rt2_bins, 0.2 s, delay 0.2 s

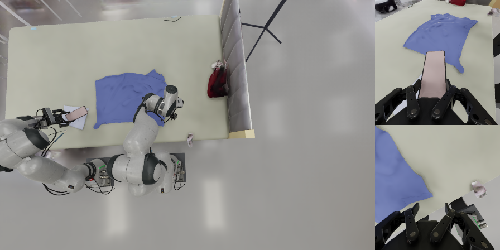R 374 -319 157, -27 20 -94, -65 -76 3, 77. L 424 459 112, 28 -56 -78, -90 -43 -1, 77. Camera 183 -469 1315, 10 0 -100, -6 -100 -1

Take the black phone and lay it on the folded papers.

0 110 102 119 130 129 156 33 127 142 110 127 128 128 150
